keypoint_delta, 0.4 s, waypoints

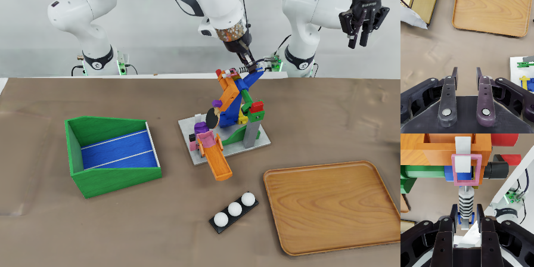R 164 655 715, 41 90 15, -32 -1 95, 29. L 449 556 710, 10 94 -33, -96 1 -27, 31. Camera 896, 2 82 58, 100 -2 0

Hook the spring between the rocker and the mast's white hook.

R499496499501499503504499495 L500500500496500499504500501
